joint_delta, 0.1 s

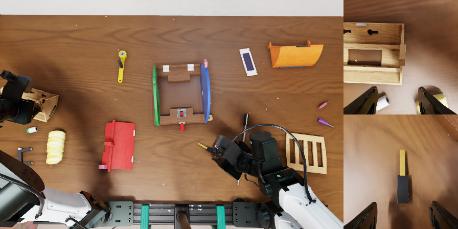R joints 18 57 11 -10 -25 -36, 184 -119 33, 37 56 -75, 86 -51 4, 48. L joints 43 102 76 -51 19 55, 308 473 112, 38 -7 -92, -23 -97 -3, 38. Camera 63 34 786, 32 0 -95, 1 -100 0

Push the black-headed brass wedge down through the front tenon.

R500500500500500500499 L509521479525520526499
